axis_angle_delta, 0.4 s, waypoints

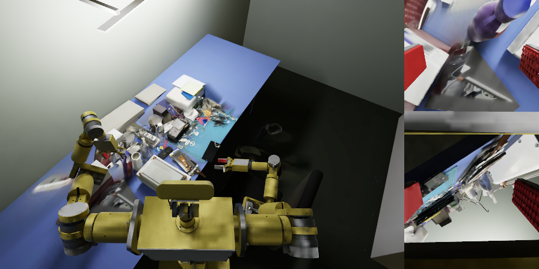R 479 -135 44, 18 95 -24, -78 29 55, 83. L 411 431 227, 1 0 -100, 1 -100 0, 83. Camera -185 -44 1312, 57 0 -82, 1 -100 1

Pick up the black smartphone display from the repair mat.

right position: 2.8 0.9 -1.4; rotation: 0.51 0.73 -0.46 35.4
left position: 0.0 0.0 0.0; rotation: -0.88 -0.15 -0.45 0.1
